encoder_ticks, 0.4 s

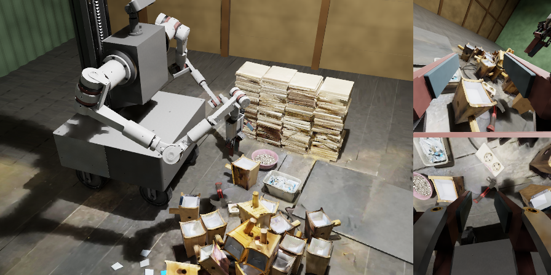R joints 155 -93 -127 -70 44 119 66, 488 -58 339, -1 10 -100, -34 -94 -9, 33. L joints -68 -56 119 -106 18 -19 -61, 477 234 284, 69 -72 -8, -61 -63 48, 61. Camera 873 -1470 1412, -28 77 -56, 94 34 0
3806,994,602,1253,2547,3404,2804,33,1275,1415,3406,841,2249,1829,1351,61

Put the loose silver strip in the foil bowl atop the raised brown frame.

3806,988,597,1253,2542,3402,2807,34,1122,1324,3470,981,2203,2008,1413,62
